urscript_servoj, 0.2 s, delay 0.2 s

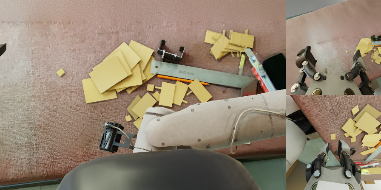R joints -1 -67 -13 -119 -12 26 80, 237 -25 50, 0 2 -100, 96 -28 0, 28. L joints 79 -54 -112 -126 38 -6 -76, 459 344 262, 81 -21 -55, -27 -96 -2, 121. Camera 184 3 928, 21 -1 -98, -3 -100 0
servoj([-0.0133, -1.1681, -0.2309, -2.0797, -0.2131, 0.4548, 1.3970]) # right
rq_move(195) # right
servoj([1.3733, -0.9426, -1.9552, -2.2013, 0.6599, -0.1103, -1.3241]) # left
rq_move(0) # left

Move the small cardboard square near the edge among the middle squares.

servoj([0.0526, -1.2229, -0.2947, -2.0540, -0.1406, 0.4628, 1.3463]) # right
rq_move(197) # right
